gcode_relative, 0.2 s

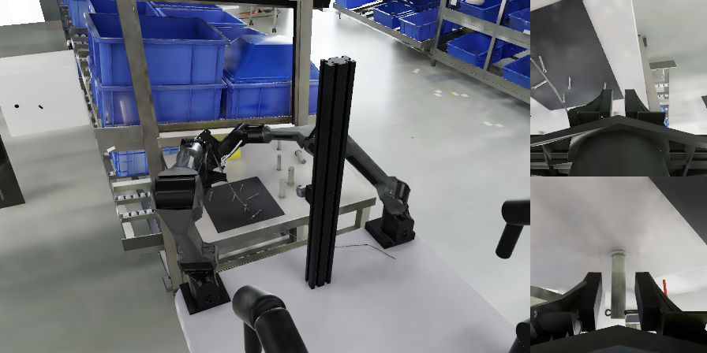R 446 165 37, 46 48 -75, -73 69 0, 30. L 243 231 98, 42 -10 -90, 25 97 1, 15. Camera -811 448 870, 77 -31 -56, -38 -93 0

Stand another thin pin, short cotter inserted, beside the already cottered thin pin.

T1 G91 G1 X-1.2 Y-0.9 Z2.4 A0.0 B0.0 C0.0 S31.2
T2 G91 G1 X5.6 Y-38.6 Z-10.5 A-0.2 B-3.9 C-1.6 S16.4
